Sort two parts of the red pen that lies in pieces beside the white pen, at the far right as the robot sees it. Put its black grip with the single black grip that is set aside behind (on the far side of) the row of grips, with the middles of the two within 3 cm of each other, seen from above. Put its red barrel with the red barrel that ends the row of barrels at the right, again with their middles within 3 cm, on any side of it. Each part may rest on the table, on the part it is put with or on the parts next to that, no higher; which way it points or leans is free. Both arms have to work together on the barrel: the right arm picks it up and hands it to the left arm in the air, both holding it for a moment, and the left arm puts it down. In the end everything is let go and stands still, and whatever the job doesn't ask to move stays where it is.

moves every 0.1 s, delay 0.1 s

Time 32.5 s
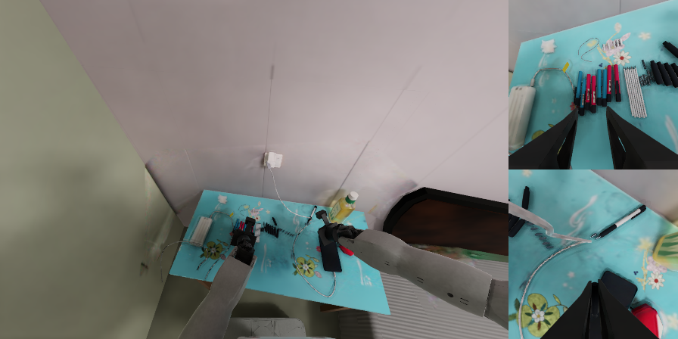C549 R580716332485589543591496540008e649612239 L487718334491573568595528483038e452653199 E500549

R479512482504505497493 L482489486499500500511
R468511481505505497493 L480484485500500500506
R466507485 L481491489
R468509492500502500493 L493498494
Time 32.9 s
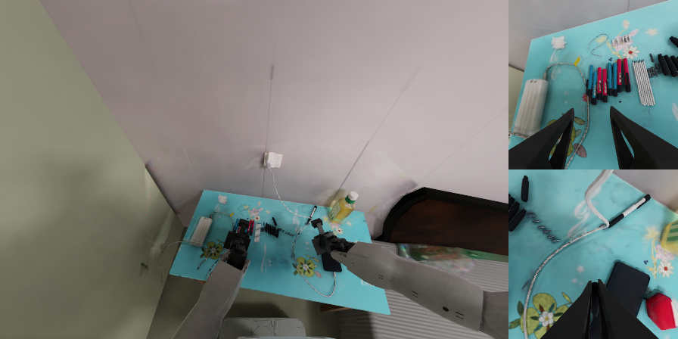C549 R574720326492587549594490534008e646617236 L480714330490573568594528483048e447652194 E500549

R471510503501504497493 L500502497
R465511507501506496493 L502501498
R467506504e473524499 L502500498
R467503509500502500493e471523501 L501500499
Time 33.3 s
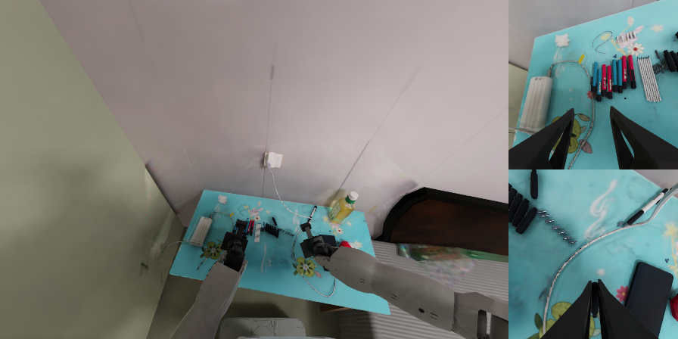C549 R563724326498587550595485528008e637625237 L478714329490573567594529483048e445652193 E500549

R473505514500504497493
R470507517499506496493
R470501513499503500493 Le494499502
R470497517499502500493 Le494499502
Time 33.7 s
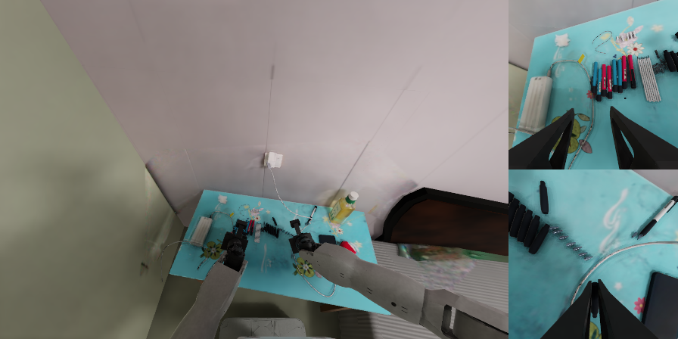C549 R554727330505587549596482523008e625633239 L479714329490573567594528483048e445652193 E500549

R478494527499505498493e465516509
R477494533500506497493e458518510 L496499501
R474496519500503500493
R473499511498502500493
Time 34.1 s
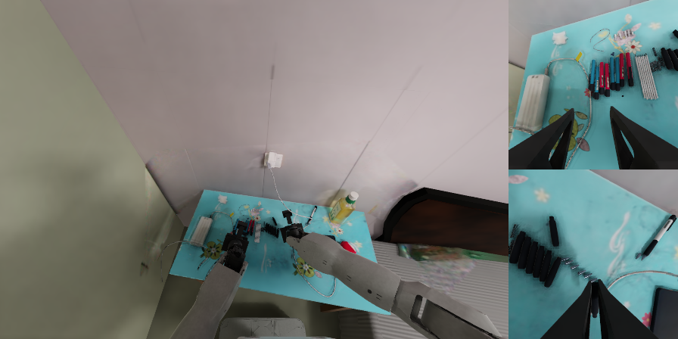C549 R546724341511586549596479516008e613639243 L479715328491574567595528482048e444652193 E500549

R482498515498503499493
R487497519498503498493
R486493519499503499493e475506507
R486491518e476506504
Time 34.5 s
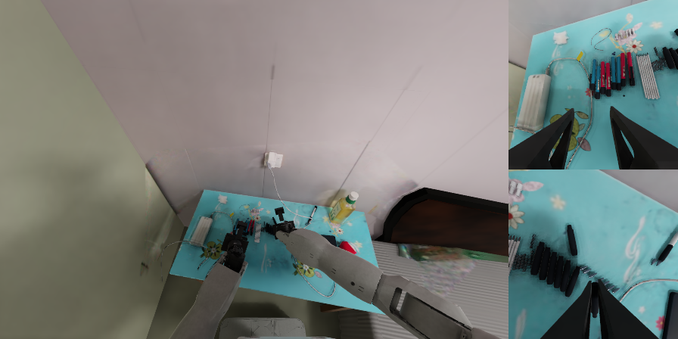C549 R540725344513588545597478514008e604641247 L479715328490574567594528482048e444652193 E500549

R487496510
R491501503499500500493 Le494499502
R497504502 Le493499503
R498504505
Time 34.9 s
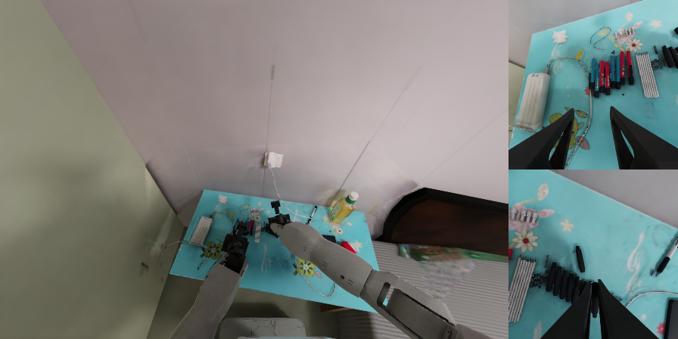C549 R535722350514588546597478512008e598643249 L479715327491574566594528482048e443651193 E500549

R499505506 L498499503
R497505506
R496502508e488503501
R497500506e490503499
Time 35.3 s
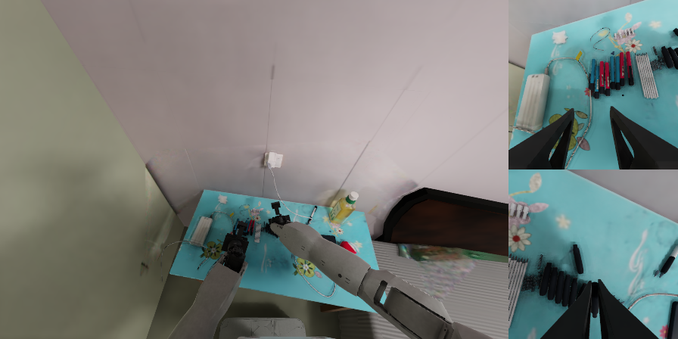C549 R536725351515588545597478512008e597643249 L479715327491574567594528482048e443651194 E500549

R497500502
R497500499
R498501498
R498501498
R498501498
hold
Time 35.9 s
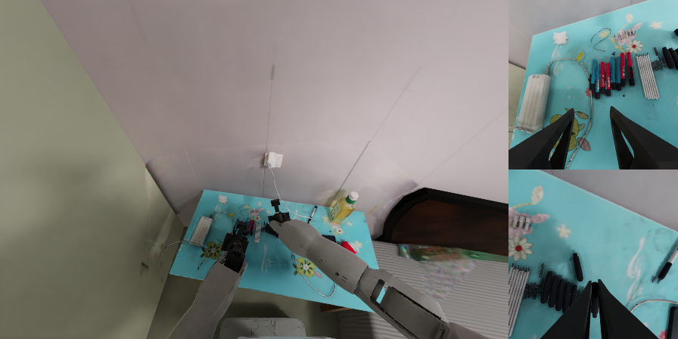C549 R536724353515588546597478511008e595643250 L479715328490574567594528482048e442651194 E500549

hold
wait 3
R497505511500500499493
R494510519500500498493
R492511520
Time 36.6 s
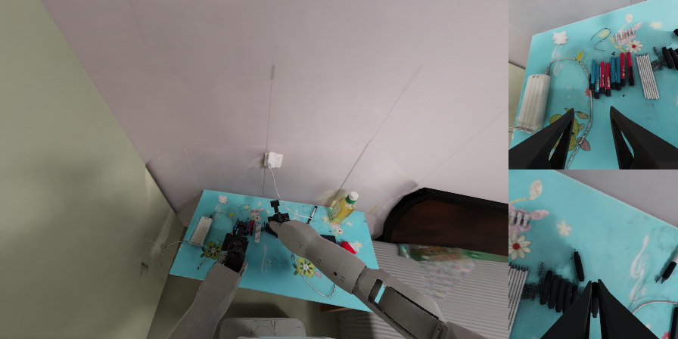C549 R536727353516588544597477512008e593643251 L479715328491574567594528482048e442651194 E500549

R492501522501499499493
R496501518
R500505513
R502507508
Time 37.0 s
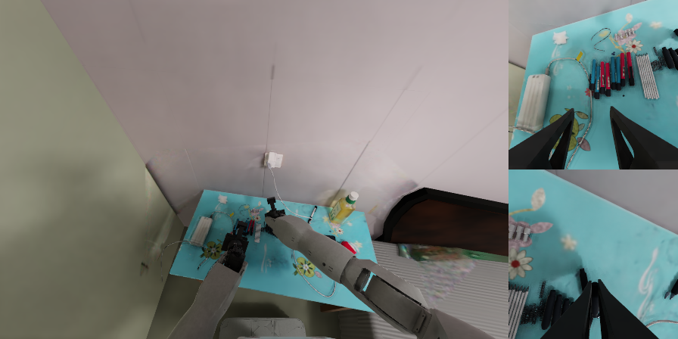C549 R533730360516588545596476513008e586642256 L479715328491574567594528482048e442651194 E500549

R501504506e492501501
R500504504e492501499
R499505503
R501506503
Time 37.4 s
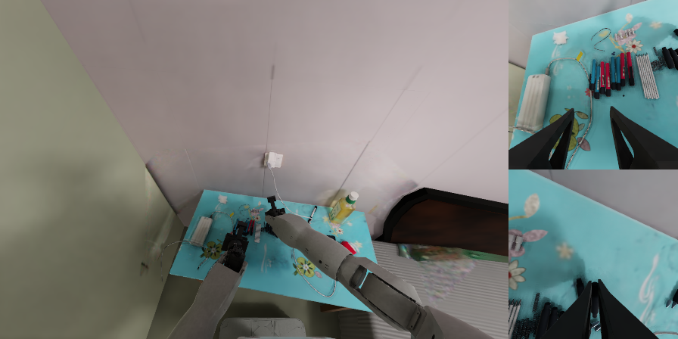C549 R533732363516588545596476513008e584642258 L479715328491574567594528482048e442651194 E500549

R503505505
R502503504
R501502502
R501502501
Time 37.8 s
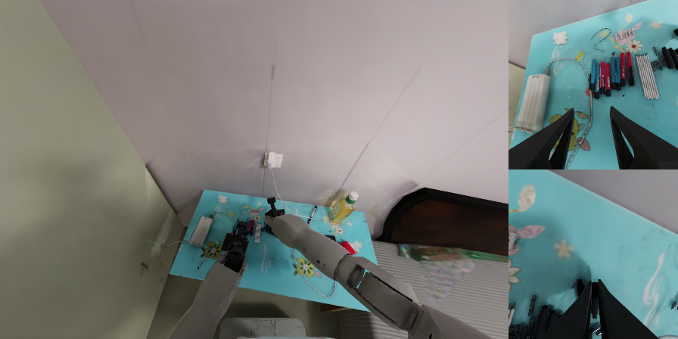C549 R534734362517588544596475513008e582642258 L479715328491574567594528482048e442651194 E500549

R501501501
R501501501
R501501502
R501501502
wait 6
R501501501501500500514
R501501501501500500509
R502501501500500500507
R499500499
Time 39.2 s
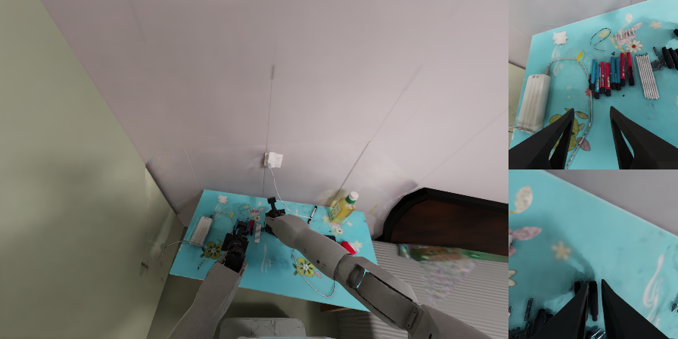C549 R534734363517587545596475513017e582642258 L479715328491574567594528482048e442651194 E500549

hold
hold
R496485493500500500506
R493472486500500500506
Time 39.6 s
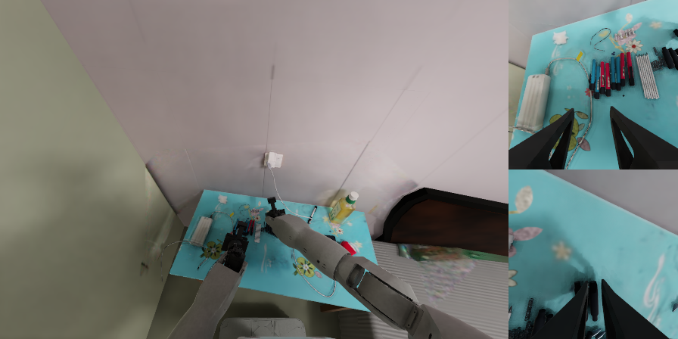C549 R533733363517588545596475513018e583642257 L479715328491574567594528482048e442651194 E500549

R486464475501500500531
R485470461500500499528
R491487469499500499515
R496500485e498506485
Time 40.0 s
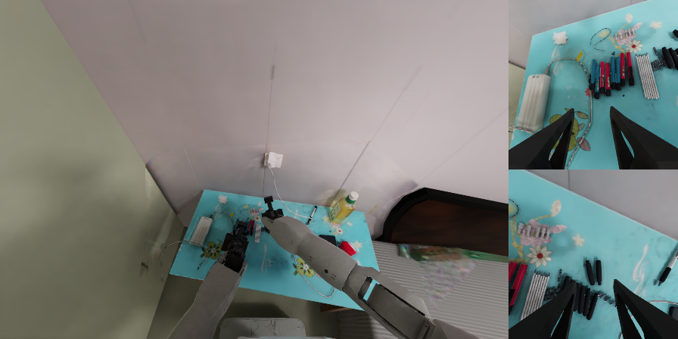C549 R527720354516587546596475513048e587644251 L479715328491574567594528482048e442651194 E500549

R504502498e497503494
R504497505
R502496504
R501497503
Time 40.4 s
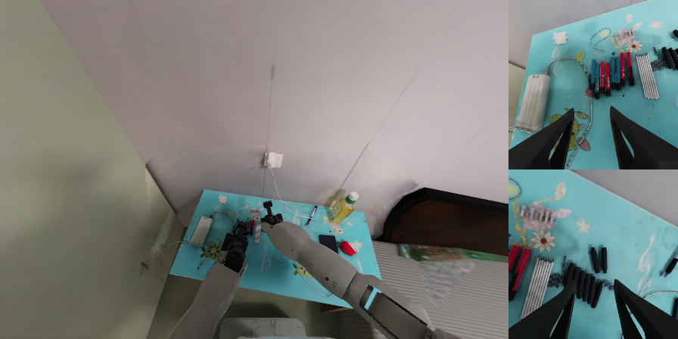C549 R527722350516588544596475514049e587646247 L479715328491574567594528482048e442651194 E500549

R502498502
hold
hold
hold
hold
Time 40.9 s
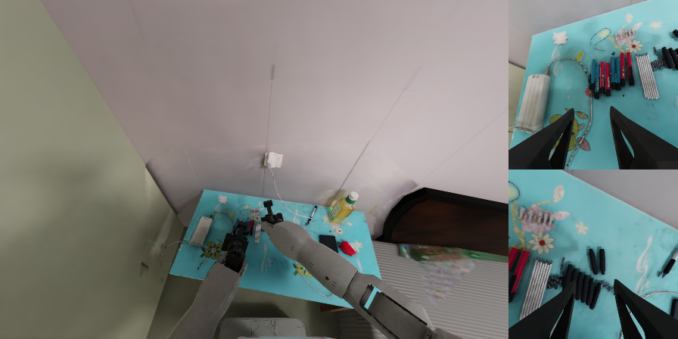C549 R528722350517588545596475513049e587646247 L479715328491574567594528482048e442651194 E500549

hold
hold
hold
hold
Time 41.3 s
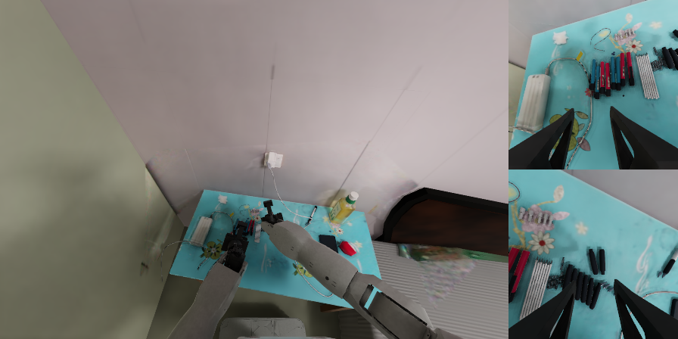C549 R528722350517588545596475513049e587646247 L479715328491574567594528482048e442651194 E500549

hold
hold
hold
hold
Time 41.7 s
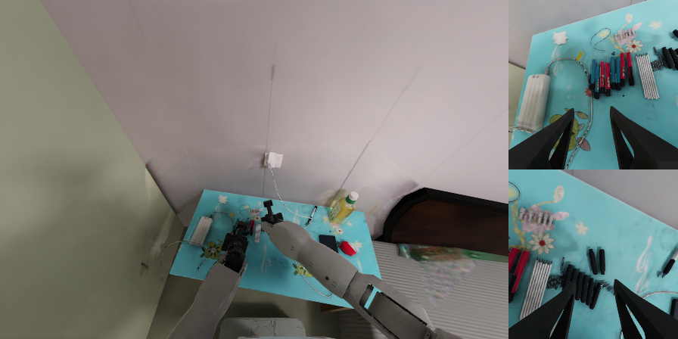C549 R528722350517588545596475513049e587646247 L479715328491574567594528482048e442651194 E500549

hold
hold
hold
hold
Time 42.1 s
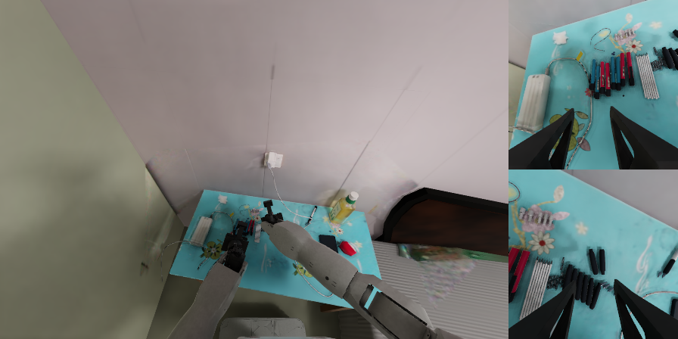C549 R528722350517588545596475513049e587646247 L479715328491574567594528482048e442651194 E500549

done
